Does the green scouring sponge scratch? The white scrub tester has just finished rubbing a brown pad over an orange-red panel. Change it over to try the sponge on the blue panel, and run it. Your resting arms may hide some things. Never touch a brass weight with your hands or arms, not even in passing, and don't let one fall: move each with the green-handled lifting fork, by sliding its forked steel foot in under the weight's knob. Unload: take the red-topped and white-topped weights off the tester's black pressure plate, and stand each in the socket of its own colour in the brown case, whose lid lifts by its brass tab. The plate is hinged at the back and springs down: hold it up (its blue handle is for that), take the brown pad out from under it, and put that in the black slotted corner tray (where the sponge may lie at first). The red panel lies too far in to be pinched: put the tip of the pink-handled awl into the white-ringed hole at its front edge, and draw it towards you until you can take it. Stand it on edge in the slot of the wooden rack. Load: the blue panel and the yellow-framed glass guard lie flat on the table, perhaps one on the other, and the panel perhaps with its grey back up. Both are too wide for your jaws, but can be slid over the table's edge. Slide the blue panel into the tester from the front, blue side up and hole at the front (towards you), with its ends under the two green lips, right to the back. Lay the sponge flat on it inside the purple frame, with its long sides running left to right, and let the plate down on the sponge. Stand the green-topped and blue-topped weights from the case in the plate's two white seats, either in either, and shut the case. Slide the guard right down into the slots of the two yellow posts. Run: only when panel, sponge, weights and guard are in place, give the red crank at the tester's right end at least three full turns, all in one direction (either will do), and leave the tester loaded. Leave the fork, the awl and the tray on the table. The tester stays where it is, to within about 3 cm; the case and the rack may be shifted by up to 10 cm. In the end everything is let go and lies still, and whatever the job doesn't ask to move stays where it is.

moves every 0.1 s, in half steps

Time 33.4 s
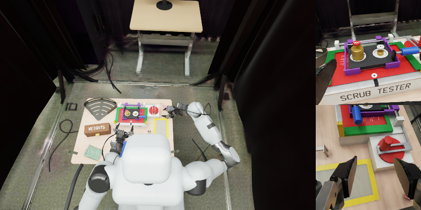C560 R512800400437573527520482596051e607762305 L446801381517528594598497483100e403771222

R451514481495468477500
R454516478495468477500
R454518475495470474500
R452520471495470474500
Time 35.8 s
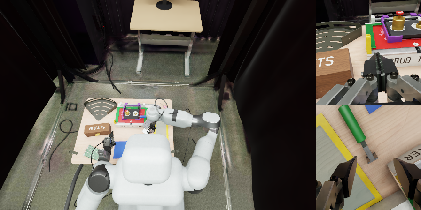C560 R486821371486599506415485550051e582731347 L418812368503534594600498497000e402758211

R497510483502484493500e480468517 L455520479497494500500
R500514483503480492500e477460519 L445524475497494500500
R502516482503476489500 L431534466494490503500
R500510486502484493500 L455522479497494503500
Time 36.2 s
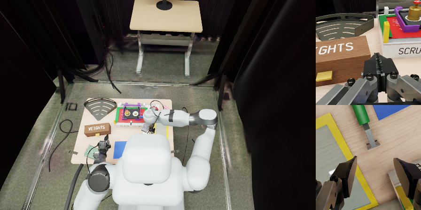C560 R486823368491599505408489539051e577726350 L408817363499536593600498502000e402755208

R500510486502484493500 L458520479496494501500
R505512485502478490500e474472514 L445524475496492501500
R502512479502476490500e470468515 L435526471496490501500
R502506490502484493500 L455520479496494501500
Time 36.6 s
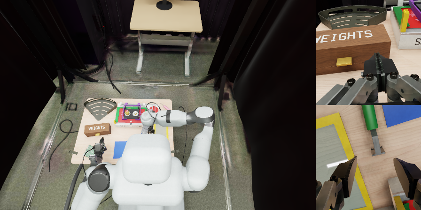C560 R486825365496600505404495526051e573722352 L398821359494538592600499507000e402753207

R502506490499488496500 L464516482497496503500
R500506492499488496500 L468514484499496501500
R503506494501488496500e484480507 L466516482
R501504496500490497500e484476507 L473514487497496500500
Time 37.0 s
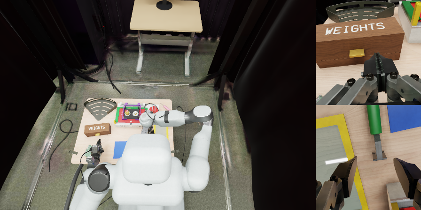C560 R487826363498600505402497518051e571720353 L393823356492539592600500509000e402752206

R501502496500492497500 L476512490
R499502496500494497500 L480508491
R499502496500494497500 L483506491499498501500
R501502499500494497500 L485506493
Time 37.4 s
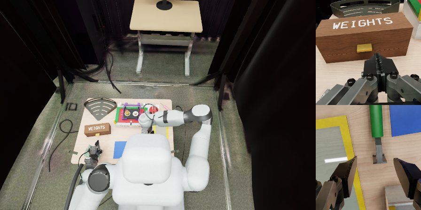C560 R487827362499600504401499514051e569718354 L389825355491540591599500510000e402751206

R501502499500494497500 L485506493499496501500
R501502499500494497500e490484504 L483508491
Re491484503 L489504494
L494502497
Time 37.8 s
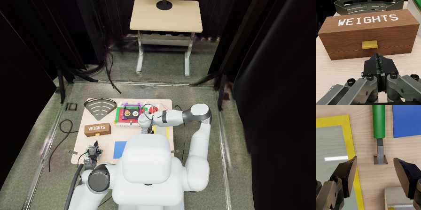C560 R487827362501600504401500511051e567717355 L387826354489540591599501512000e402751205

hold
hold
hold
R490524481501496501488
R485546464501490501488
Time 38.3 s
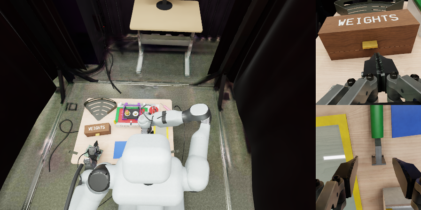C560 R486829361500600505400499509045e566718355 L387826354489540591599501512000e402751205

R487554452497488500491
R492546466499494499500
R498542480500496500500
R499540490e500540494
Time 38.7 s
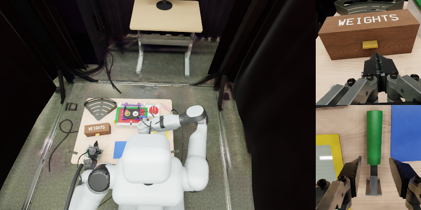C560 R484838355499600505400499504039e563723355 L387826354489540591599501512000e402751205

R501540496e502544493
R503528500
R504514504
R503504506500502500468
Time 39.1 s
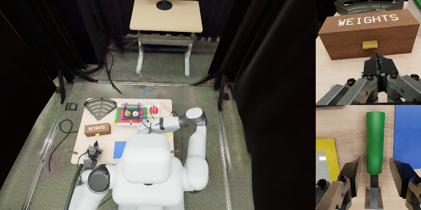C560 R484843354499600504400499504035e563728354 L387826354489540591599501512000e402751205

R503504503500502500468
R501502501500500500478
R501502501500500500489
R501502501500500500489
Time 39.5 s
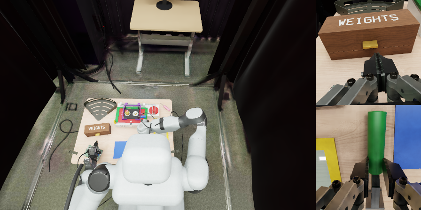C560 R484843355499600504400499504020e563728354 L387826354489540591599501512000e402752206

R501502501500500500489
L494522520
L488544539500498500500
L488556554500496500500
Re506514494 L494538537
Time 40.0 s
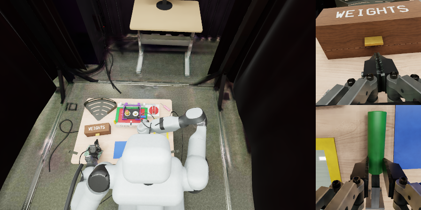C560 R484843355499600504400499504020e564729354 L385833360487541591599500514000e401759212

Re506516494 L495530538
L492532549
R501482499498510507490 L495512549
R500464500495518515490 L498490538
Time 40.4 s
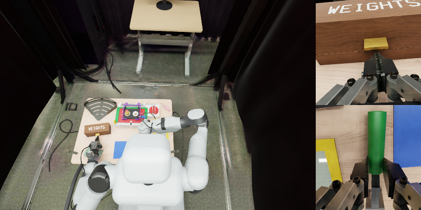C560 R484841355496600503400496509020e567730353 L383837368487541590599500514000e400765218

R494462503494524523490 L500462528
R489472508494526525490 L500442525499500499500
R489480505492528527490 L497432531
R487480507492528527490e564528463 L495434538
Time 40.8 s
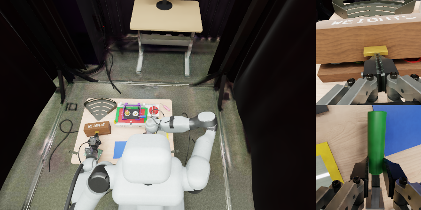C560 R482837357479598501406479528020e581732347 L383829373487543589599500514000e397765219

R484478510492528527490 L495444547500500500500
R481476510492528527490 L493448554
R481474512492526527490 L493452562
R481474512492526527490 L493464565500500503500
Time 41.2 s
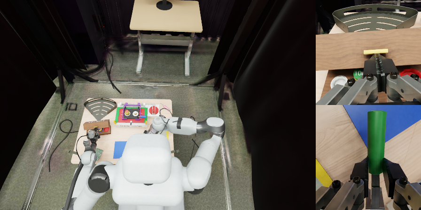C560 R479833359461592502419465548020e591736340 L381821382487544589599500515000e393767225

R481474515492528527490 L492474566
R481474515492528527490 L495482566500502500500
R480472517494528525490 L495498555
R480470517494528525490 L495504547499500499500
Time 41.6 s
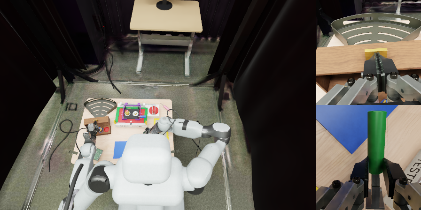C560 R475828363445583508439454564020e599741333 L380819394487545589599500514000e390770234

R480472514493522524490 L508490503499502499540
R484476512494520520490 L519462468499504499540
R484478515494518517490 L523452449500504497540
R484476512494518517490 L543456467502512493521
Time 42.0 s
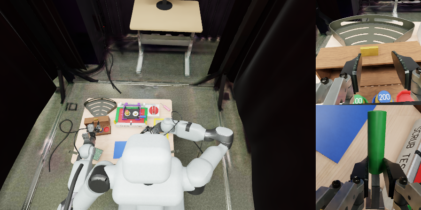C560 R472824366436576513456450574020e602744328 L384813389491546589599497511042e390768230

R484476515495518518490 L564470480502518490509
R487476515495518518490 L570472486500520489500
R491484508498510510490 L543484492499512493500
R490482510498510510490 L540482495500512494500
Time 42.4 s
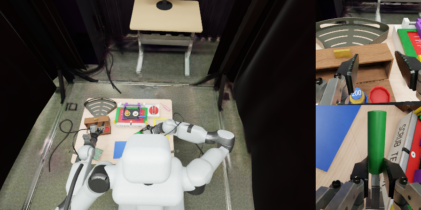C560 R469821369430569518469448580020e604747324 L395809386504546589600490500047e388764227

R484476515497514514490e505524479 L558480491500518492500
R486476517494518517490e505528473 L572474488500520489500
R490482507497512511490 L541484494499512493500
R490482510497510511490 L544484494500512492500
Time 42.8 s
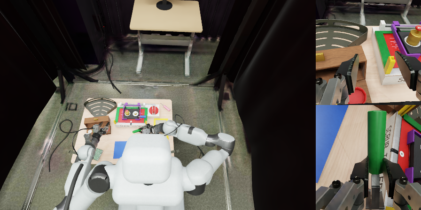C560 R467817372427564524482448584020e605751320 L406805384517545588598483490047e387762226

R486474517495514515490 L558480491502518490500
R484472521495518518490 L572476488500520489500
R493484513498512510490 L541486494500512494500
R490484510498510510490 L544484494499514493500
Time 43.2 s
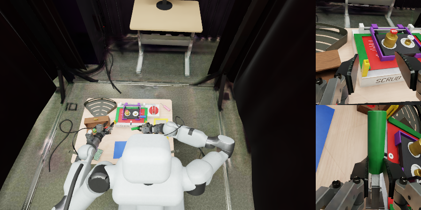C560 R465814375424557530496449586020e605754318 L417801382530544585595477479047e385760227

R487474518495514515490 L560482490499518490500
R484472521495518518490 L571476490500520489500
R488480511497510511490 L547486494500512492500
R486480508497510511490 L547484494500512492500e480488514
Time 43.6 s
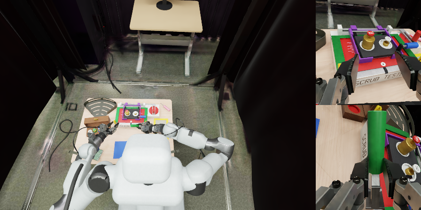C560 R463811379422551537510452587020e604757315 L428798380541541581590470469047e383759228

R484472518498514516490 L562480490500518489500e474486519
R481472515497516517490 L570480488500520489500
R486480508497510511490 L545488492502514493500
R487480507498506510490 L537488495500512494500
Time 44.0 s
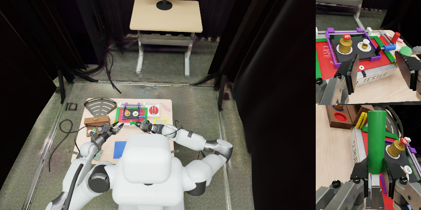C560 R461807382422545543522455587020e603761313 L438794378553538576584464459047e380758231

R488480511498508510490 L535488496500510494500
R488482511498508510490 L535488496500510494500
R490484507498506507490 L531490495500508494500e484492515
R493486507498504507490 L525492498500506497500e483490514
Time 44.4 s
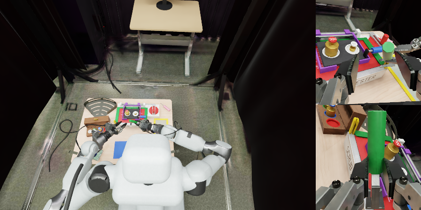C560 R460805384422542547529457586020e602763312 L444792378558536573580461455047e378757234

R493486504500504506490 L521496496500506497500
R493488504500504506490 L518496496500506497500
R491488503 L516496499
R491486503500502506490 L516496499500504497500
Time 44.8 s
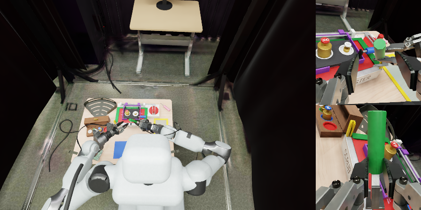C560 R459804385422540549532459585020e601764312 L447792377561535571578460452047e376757235

R494486506500502506490 L517494497500506497500
R494490503 L510498499
R496492501 L506500500
R494492500
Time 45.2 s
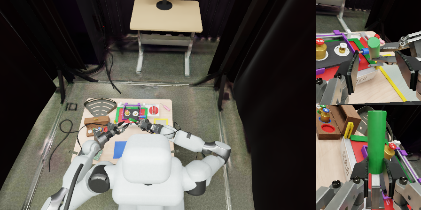C560 R459804386422539549534459585020e601764312 L449791377563534570577459451047e376757236

R496492499
R497492500
R497494500
R496496499
R497498497
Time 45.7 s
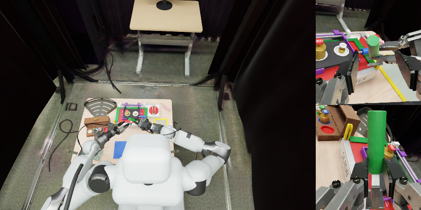C560 R459803386422539549534459585020e601764312 L449791377563534570577459451047e376757237

hold
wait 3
L517510523499500499500
L535520544497502497500
L528514534
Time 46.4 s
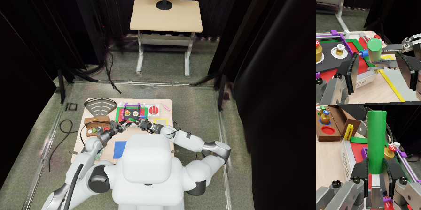C560 R458803386422538549534459585020e601764312 L453793381564534569576458451047e376761242

L525510529
L531514532
L524512524e498514532
L510508513e491498520
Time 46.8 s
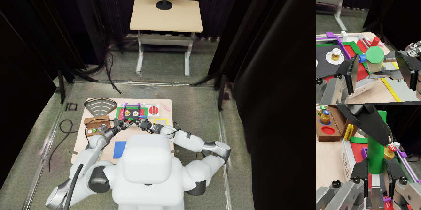C560 R458803386422538549534459585020e601764312 L458795386564534569576457450047e376765248

L501506504500500500460
L499502501501500499460
L499500501501500499471
L501500499499500499489
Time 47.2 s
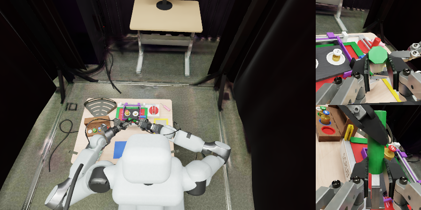C560 R458803386422538549534459585020e601764312 L457796387564534569576458450020e376764249

L501500499499500499489
L501500499500500500489
hold
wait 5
R500500500500502500521
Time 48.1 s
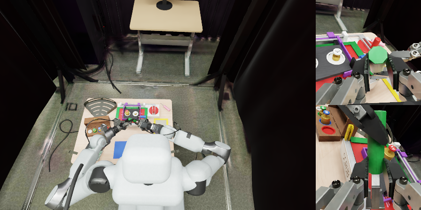C560 R459803386422538549534459585021e601764312 L458796387564534569576457450020e376764249

R501500501500502500521
R500500500500500500517
R499500499500500500505
hold
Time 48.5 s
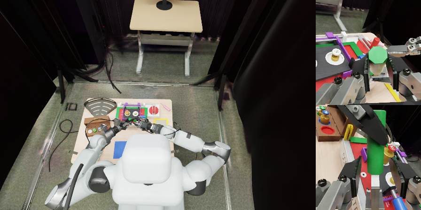C560 R459803386422538550534459585039e601764311 L458795387564534569576457450020e376764249

hold
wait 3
R523484489497500500540
R547470480493500501540
R557466478493502501540
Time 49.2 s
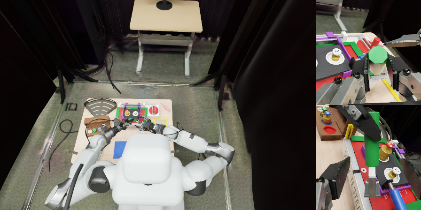C560 R464799384422540549535462586073e605761309 L458796387564534569576457450020e375764250

R540458501483504503532 L493498510501510510490
R525452523470504507520 L486498520501522521490
R523438544469506508510 L478490532502526525490e443448582
R529444550469508505500 L482490534505526526490e446442585
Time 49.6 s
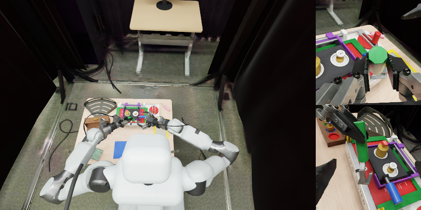C560 R470791387422547542539483591098e608757310 L456795390569542559572468439020e368758260

R529444550469508505500 L485494531504526527490
R525446549470508507500 L485496528502524525490
R514464534483506505500 L488490522503514514490
R505484517494504503500 L490492521503516514490e481464552
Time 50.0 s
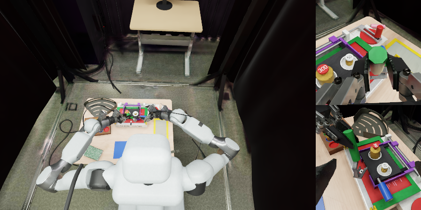C560 R474783394422551538543499590098e608754314 L454795394570552549566478428020e363751273

Re510470513 L490498521501524521490e483460566
Re514464514 L480492534504526527490
R506502503 L484490535505526526490
L487490532505524523490
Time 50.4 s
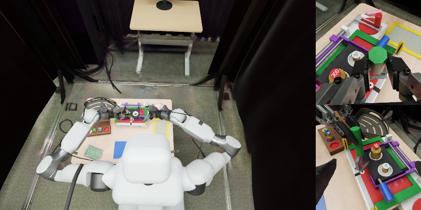C560 R473782394422551538543500590098e609750316 L451795398568564537554491417020e362747286

L491490528504518518490e502478559
Re510472510 L491492522501514516490e501476550
Re510466513 L493494513501508510490
R504500504 L496498513501508507490
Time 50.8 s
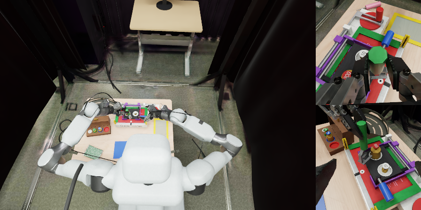C560 R473782394422551538543500590098e610747317 L449795401565570532547496412020e362744294

L496506510501512510490
L494506514501512510490
L494504514501512510490e504482533
Re507472510 L497502511501508507490e500478523
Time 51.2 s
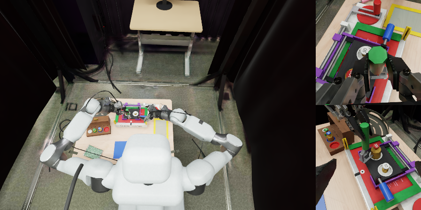C560 R473782394422550537543500590098e610746317 L449796403562574527540500408020e364743299

Re507474510 L496498507
L496498501
hold
hold
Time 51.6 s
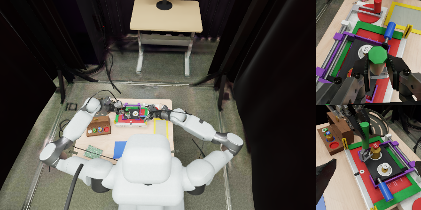C560 R473782394422551537543500590098e611744318 L448797403561574526539500408020e363741300

hold
hold
hold
hold
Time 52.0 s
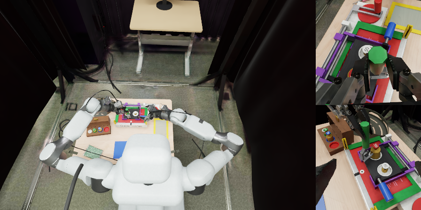C560 R473782394422551538543500590098e611743318 L448796403561574527539500408020e363741301

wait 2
L497500508
L494502517
L490504521
L490504521
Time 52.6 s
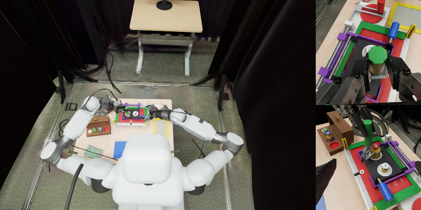C560 R473782394422551538543500590098e611743318 L447796406562574526539500408020e364741302

L488502525
L487502529e505490523
L485502531e505488523
L485502531
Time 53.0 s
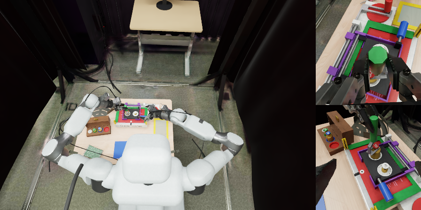C560 R473782394422551538543500590098e611743318 L444796411562574526539500408020e365740306

L491502522
L494502514
L496494507
L499484504
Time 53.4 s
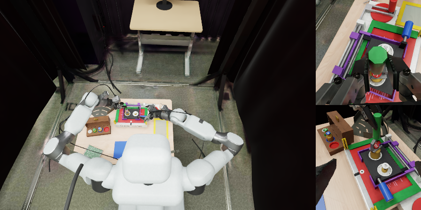C560 R473782394422551538543500590099e611743318 L443796414562574526539500408020e366740308

L501468501
L501456499501498501490
L480440483501494501490e475460474
L458432465503492500490e461448448
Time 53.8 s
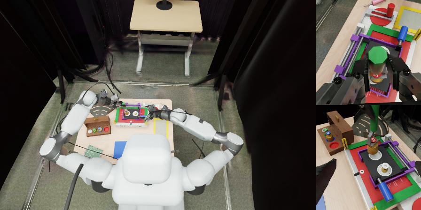C560 R473782394422551538543500590099e611743318 L441787411561575528542500409020e363736305

L440456455501494501490
L446480452
L450492451500498500490
L447492451
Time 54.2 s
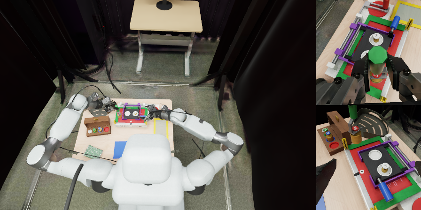C560 R473782394422551538543500590099e611743318 L429783401560575529544500410020e357727293

L446492452
L444494454
L446496452500498500490
L446496452
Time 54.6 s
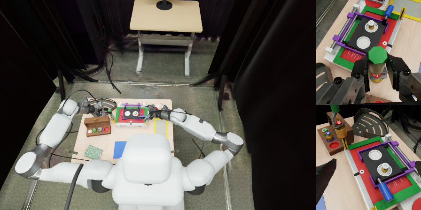C560 R473782394422551538543500590099e611743318 L418782392560575530545500411020e354718281

L444498454500496500490
L444508454
L443520455
L444524457499496501490
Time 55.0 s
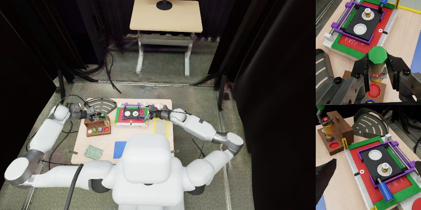C560 R473782394422551538543500590099e611743318 L407783383559574531546501411020e353709272

L455544474
L468562490500496500490
L480568494
L486542497
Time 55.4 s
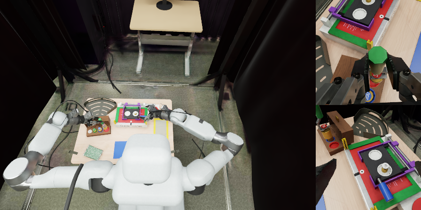C560 R473782394422551538543500590099e611743318 L401794380559574532548500412020e353707271

L493534504499496501490
L498532510
L501536507
L500528506
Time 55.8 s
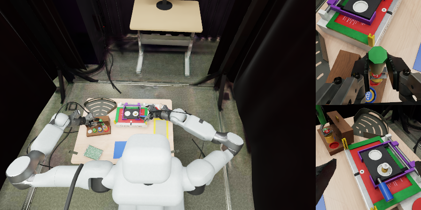C560 R473782394422551538543500590099e611743318 L401800382558575533549500413020e353709273

L497522506
L497518506
L500516506
L500514506
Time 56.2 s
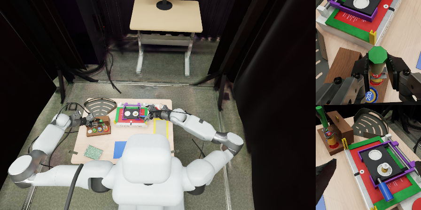C560 R473782394422551538543500590099e611743318 L401804383558575533549500413020e353711275

L499514504501498499490
L499514504
L499510501
L501504501
